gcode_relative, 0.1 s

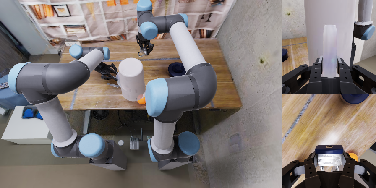R 563 -38 310, -1 -1 -100, -76 -65 1, 49. L 432 147 214, -48 -85 -21, -87 49 0, 26. Camera -156 -15 1011, 49 1 -87, -2 -100 -2

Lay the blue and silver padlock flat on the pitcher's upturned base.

T1 G91 G1 X0.0 Y0.0 Z0.0 A0.0 B0.0 C0.0 S8.3
T2 G91 G1 X-1.2 Y-13.2 Z-6.0 A0.0 B0.0 C0.0 S0.0
